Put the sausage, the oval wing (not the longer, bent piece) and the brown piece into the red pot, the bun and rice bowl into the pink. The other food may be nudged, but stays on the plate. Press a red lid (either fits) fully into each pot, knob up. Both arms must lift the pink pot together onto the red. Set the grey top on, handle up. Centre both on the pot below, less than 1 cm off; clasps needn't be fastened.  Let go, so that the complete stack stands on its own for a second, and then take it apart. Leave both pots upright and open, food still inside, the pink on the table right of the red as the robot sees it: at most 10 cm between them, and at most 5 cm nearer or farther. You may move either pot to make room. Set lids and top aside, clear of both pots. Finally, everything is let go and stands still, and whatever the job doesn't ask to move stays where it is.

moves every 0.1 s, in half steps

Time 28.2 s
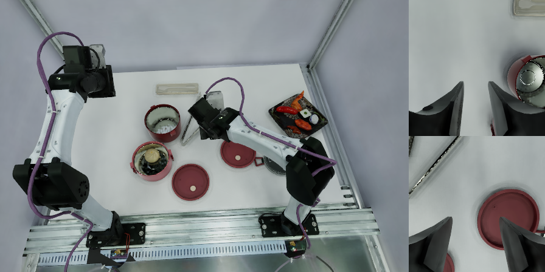C562 R513691358507580560599489504064 L413660383496572570600500505034

R654490544498518504500
R654492544498518504495
R654494544498516504495
R654494544498516504495
R656494544498516504500
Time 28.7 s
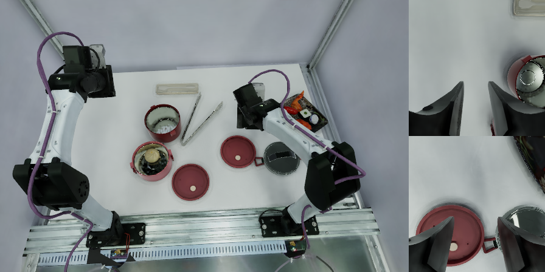C562 R548692367521581555598485485059 L413660383496572570600500505034

R656496544498516504500
R656498544500516504500
R654498544500516504500
R652502546498516502500
R652506552498514504494
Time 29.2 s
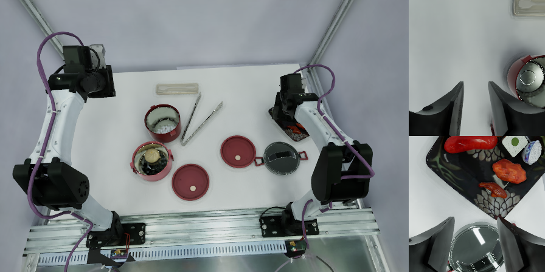C562 R583692373533582547593482467058 L413660383496572570600500505034

R651504564500512504494
R651502568504508504495
R649498571510506504500
R623510564510502504500
R599524555510500504500
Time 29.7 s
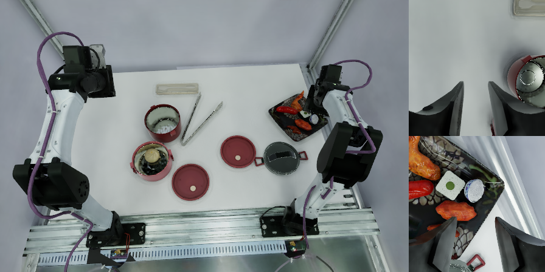C562 R615695381540582541587480455053 L413660383496572570600500505034

R558534537506498504500
R527538527504494506500
R507520524508494506500
R503508522508494506500
R501504518508496506500
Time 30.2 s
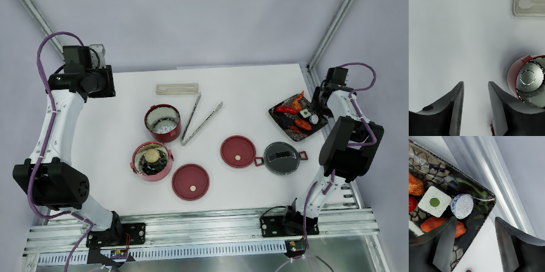C562 R620700383540582541587480456053 L413660383496572570600500505034

R499506516506496506500
R499506514506496506500
R499506514506496506500
R499506512504498506500
R500506508
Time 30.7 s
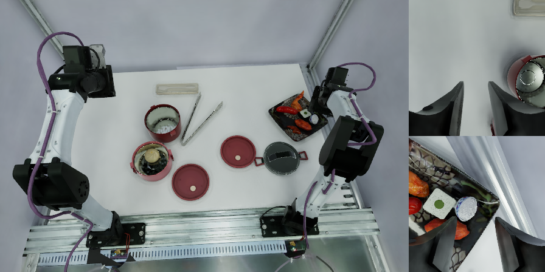C562 R619700384537582543589483457053 L413660383496572570600500505034

R502504504
R502496504
R502492504
R502490504
R502490504
R502492504
